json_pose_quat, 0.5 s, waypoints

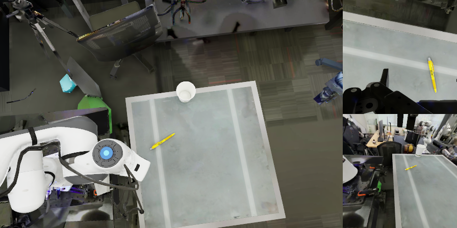R 341 -16 283, -1 -9 -100, -21 97 -9, 88. Camera 496 -25 1256, 2 18 -98, 99 -12 0
{"arm": {"position": [0.341, -0.016, 0.283], "rotation": [0.012, 0.103, -0.994, 0.045], "gripper": 0.088}}

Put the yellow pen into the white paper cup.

{"arm": {"position": [0.444, 0.053, 0.105], "rotation": [-0.043, 0.224, -0.974, -0.006]}}
